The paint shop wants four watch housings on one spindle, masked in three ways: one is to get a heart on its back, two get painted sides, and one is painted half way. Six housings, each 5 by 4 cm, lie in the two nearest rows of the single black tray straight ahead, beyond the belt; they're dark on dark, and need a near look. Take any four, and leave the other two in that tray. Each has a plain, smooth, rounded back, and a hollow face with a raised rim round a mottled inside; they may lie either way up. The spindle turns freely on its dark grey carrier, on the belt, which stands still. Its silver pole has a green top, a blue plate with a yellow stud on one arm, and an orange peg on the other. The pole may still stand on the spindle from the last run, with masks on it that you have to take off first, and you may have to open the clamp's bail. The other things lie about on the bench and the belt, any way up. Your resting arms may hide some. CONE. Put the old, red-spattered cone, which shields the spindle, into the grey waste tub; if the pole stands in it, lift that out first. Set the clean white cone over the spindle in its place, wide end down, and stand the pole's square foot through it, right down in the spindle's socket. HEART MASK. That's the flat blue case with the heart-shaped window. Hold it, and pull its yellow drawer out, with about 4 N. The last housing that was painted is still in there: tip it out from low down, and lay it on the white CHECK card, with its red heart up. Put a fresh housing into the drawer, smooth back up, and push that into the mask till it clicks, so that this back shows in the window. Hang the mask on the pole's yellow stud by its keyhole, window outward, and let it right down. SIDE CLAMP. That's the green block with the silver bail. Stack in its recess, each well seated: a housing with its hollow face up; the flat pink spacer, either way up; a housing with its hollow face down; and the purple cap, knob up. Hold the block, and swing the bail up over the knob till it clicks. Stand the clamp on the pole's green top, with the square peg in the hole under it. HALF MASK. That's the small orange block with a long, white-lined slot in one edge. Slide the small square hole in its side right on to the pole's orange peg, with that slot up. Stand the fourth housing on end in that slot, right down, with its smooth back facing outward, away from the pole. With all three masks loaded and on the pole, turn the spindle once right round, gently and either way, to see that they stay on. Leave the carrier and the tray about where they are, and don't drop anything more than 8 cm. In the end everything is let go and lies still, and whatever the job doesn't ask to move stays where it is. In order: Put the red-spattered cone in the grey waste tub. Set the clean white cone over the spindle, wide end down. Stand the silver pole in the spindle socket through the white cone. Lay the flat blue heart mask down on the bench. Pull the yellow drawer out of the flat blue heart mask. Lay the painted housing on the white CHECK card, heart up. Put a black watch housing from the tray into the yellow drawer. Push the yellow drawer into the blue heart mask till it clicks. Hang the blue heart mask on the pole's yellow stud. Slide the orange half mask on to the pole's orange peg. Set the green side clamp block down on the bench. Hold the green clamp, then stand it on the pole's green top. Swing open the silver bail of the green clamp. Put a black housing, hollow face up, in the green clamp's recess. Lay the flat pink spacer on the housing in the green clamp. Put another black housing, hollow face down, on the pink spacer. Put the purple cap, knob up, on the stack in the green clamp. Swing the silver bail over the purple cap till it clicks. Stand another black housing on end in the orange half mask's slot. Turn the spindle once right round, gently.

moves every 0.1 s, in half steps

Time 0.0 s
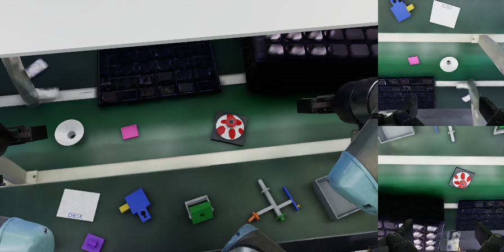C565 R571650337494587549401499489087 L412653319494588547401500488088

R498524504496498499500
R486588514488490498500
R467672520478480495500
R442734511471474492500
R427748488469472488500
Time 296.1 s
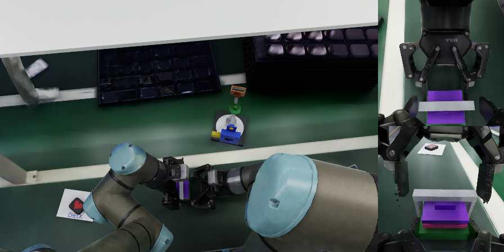C565 R496756314419559499498499600067 L495742313541591501502500400088

L472434500
L488472502
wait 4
L499500504
L502498512502504500500
L506496529506510503500
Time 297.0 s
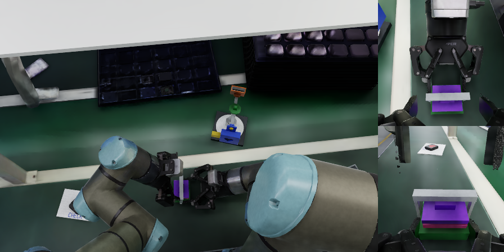C565 R496756314419559499498499600067 L493736314542591501500501400088

L508496543509516505500
L510496560511520507500
L511496572513524510500
L511494586513530512500
L508496594514534514500
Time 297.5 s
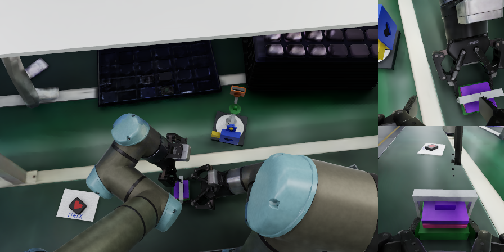C565 R496756314419559499498499600067 L495735330536593503481510402088

L507498604514538514500
L504500609516540514500
L501502617516542516500
L497504619514544516500
L494508620512548518500
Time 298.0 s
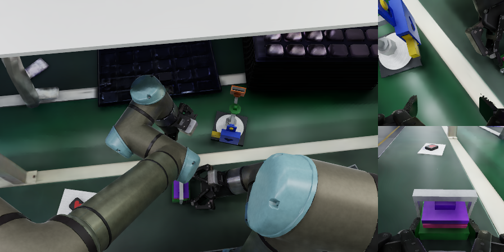C565 R496756314419559499498500600067 L496735356526597504449517416088

L488510621512550518500
L484514621510550517500
L479516618508548517500
L475518612506548517500
L470520605506548517500
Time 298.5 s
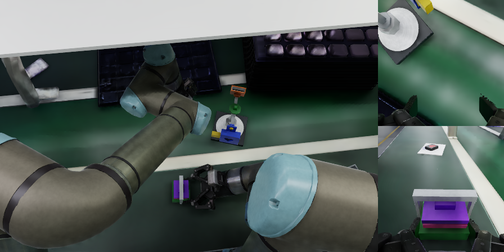C565 R496756314419559499498500600067 L492738382514599503419513443088

L467522599504546515500
L466522592502544514500
L467522582500540514500
L466522572500538512500
L468522562499532510500
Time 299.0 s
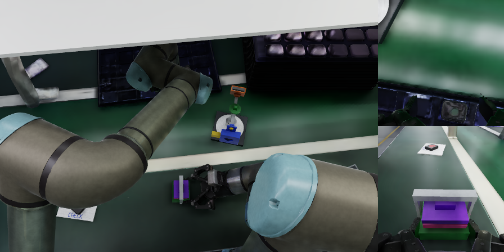C565 R496756314419559499498500600067 L484742402504600502404504473088

L471518553499528508500
L476514541497522508500
L482512528499518506500
L488508517499510504500
L495506507
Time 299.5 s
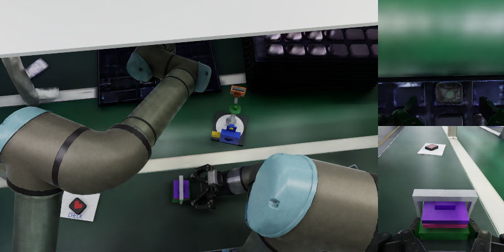C565 R496756314419559499498500600067 L480745410500600501401500487088

hold
hold
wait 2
R500458500
R500414500
R501380504
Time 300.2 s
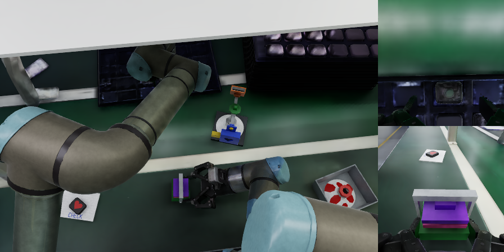C565 R496747313419559498498500600067 L480745410500600501401500487088

R499380504
R499380504
R500380502
R500422502
R500466502
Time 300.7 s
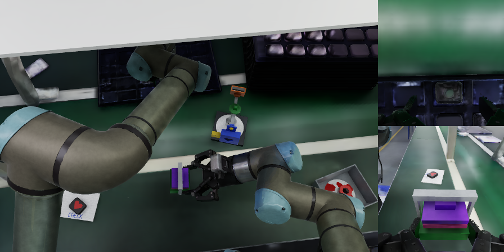C565 R496724314419559498498500600067 L480745410500600501401500487088

hold
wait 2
R508492517
R530476562500508498490
R564458625500514498490
R600442676501522496490
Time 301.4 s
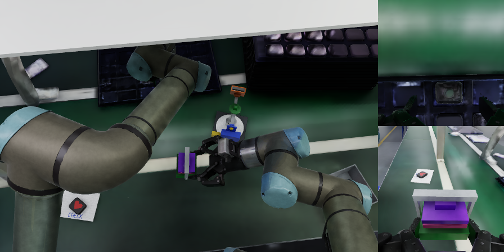C565 R503718328420560503503499600067 L480745410500600501401500487088

R627438702502524496490
R643438700503526494490
R644448682501524494490
R626460646501520496490
R587478592500514498490
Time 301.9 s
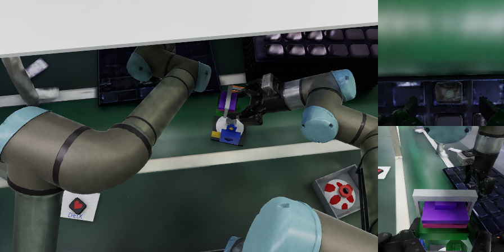C565 R532706368424562518521497598067 L480745410500600501401500487088

R541492540500508500490
R511498509
hold
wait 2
R504508499
R508514499
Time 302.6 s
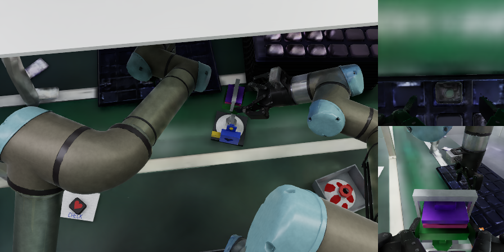C565 R536706371424562520523497597067 L480745410500600501401500487088

R510520497500498502490
R510520497
R510520497
R510516497502500502490
R508516497
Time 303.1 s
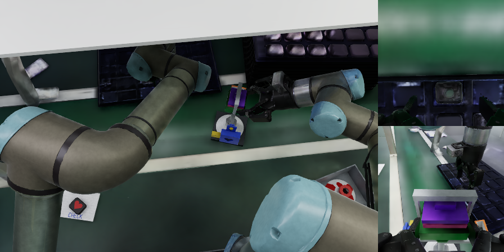C565 R538710371423561519522497597067 L480745410500600501401500487088

R506514497
R504514499
R504512499
R502508498
R502508498
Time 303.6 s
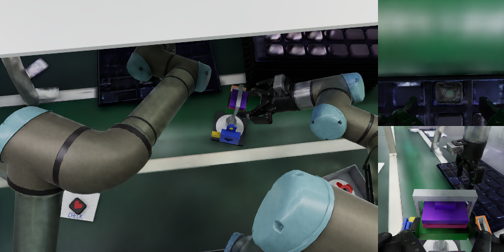C565 R539712371423561520523497597067 L480745410500600501401500487088

R500510500
R500512500
R500510500
R498508498
R498508498
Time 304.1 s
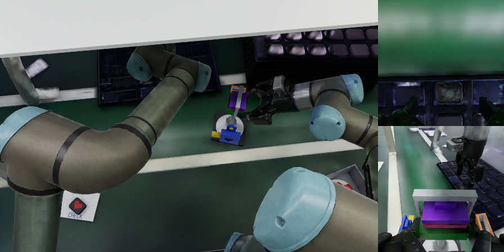C565 R539714371423561520523497597067 L480745410500600501401500487088

R498508498
R498508498
R498508498
R498508498
R500508500
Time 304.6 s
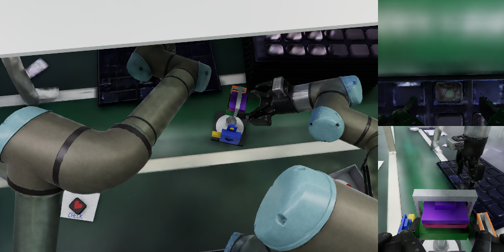C565 R539716371423561520523497597067 L480745410500600501401500487088

R500508500
R498508500
R498506498
R498508498
R498506498
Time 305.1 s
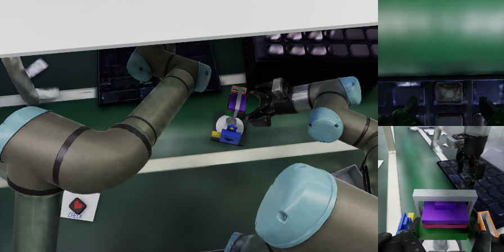C565 R539717371423561520523497597067 L480745410500600501401500487088

R500504500
R500502498
hold
hold
R498502498500500502519
R498500498500500502519
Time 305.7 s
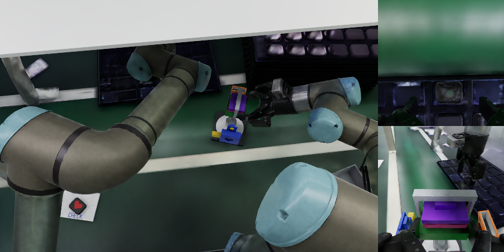C565 R539717371423561520523497597071 L480745410500600501401500487088

R500500500500500502519
R500500500500500500511
R527480495
R552460489
R554452489
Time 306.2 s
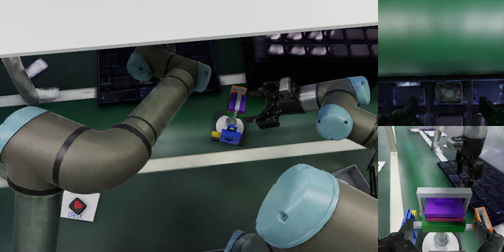C565 R544713370423560520523497597086 L480745410500600501401500487088

R533462492
R515434496
R510396497
R504416501
R502464500
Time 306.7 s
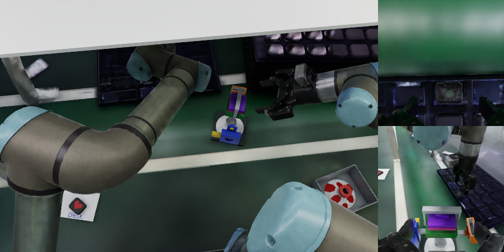C565 R548698369423560520523497597086 L480745410500600501401500487088

hold
hold
hold
L498506498500500500473
L496512498500500500473
L494518497500500500473
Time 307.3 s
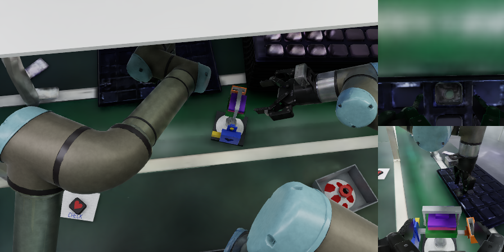C565 R548698369423560520523497597086 L480746410500600501401500487066

L494516497498498500488
L494516497
L496512498
L498510500
L498512498
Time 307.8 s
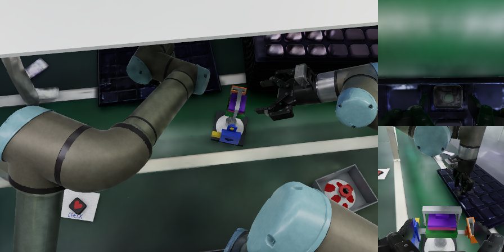C565 R548698369423560520523497597086 L479749409500600500401500486060

L498512500
L498510500
L498508500
L498506500
L498508500
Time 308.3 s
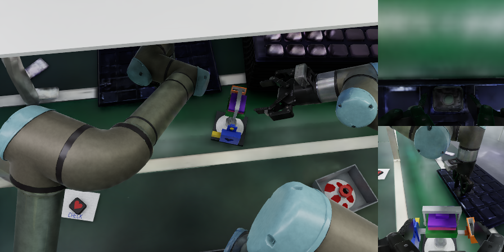C565 R548698369423560520523497597086 L479751409500600500401500486060

L498508500
L498508500
L498506500
L498508500
L498508500
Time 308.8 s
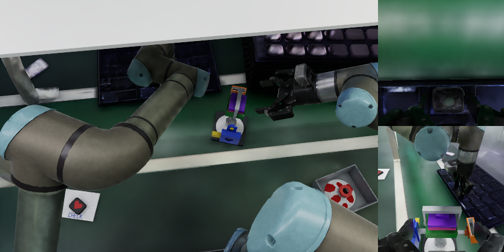C565 R548698369423560520523497597086 L479752409500600500401500486060

L498508498
L498506498
L498506500
L498506500
L498506500
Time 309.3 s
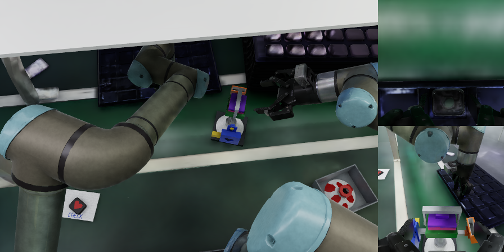C565 R548698369423560520523497597086 L479754409500600500401500486060

hold
hold
hold
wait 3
L500500500500500500480
L500500500500500500480
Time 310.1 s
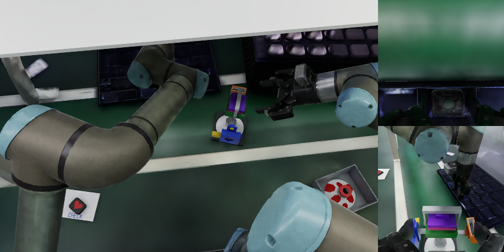C565 R548698369423560520523497597086 L479754409500600500401500486054

L500500500500500500480
L500500500500500500493
L500470500500500500493
L500440500500500500493
L502412500
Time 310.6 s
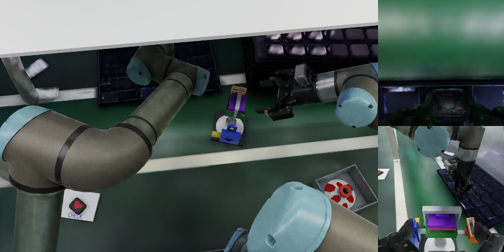C565 R548698369423560520523497597086 L479748409499600499401499486048

L502408502
L502440502
L502470502
L502494502
L502494502
